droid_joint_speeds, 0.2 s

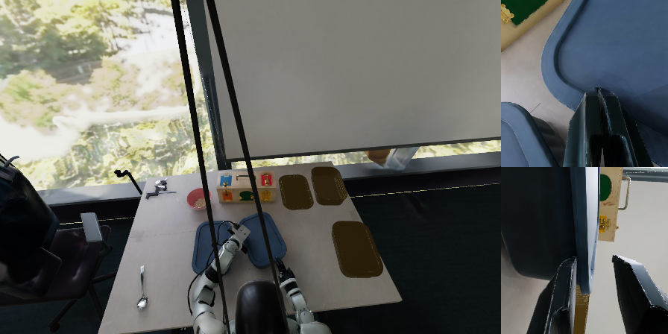R joints 7 -24 25 -33 -80 12 13, 279 -80 82, 94 32 -14, 13 5 99, 24. L joints -52 29 -24 -4 -19 65 -11, 407 62 79, 73 -36 -57, -59 -76 -28, 0. Camera -65 19 1007, 70 0 -72, -2 -100 -2

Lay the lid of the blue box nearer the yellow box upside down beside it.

[0.00, -0.02, -0.03, -0.10, 0.02, 0.01, 0.10, 0.71, -0.01, -0.02, 0.00, -0.01, 0.01, 0.02, 0.01, 1.00]
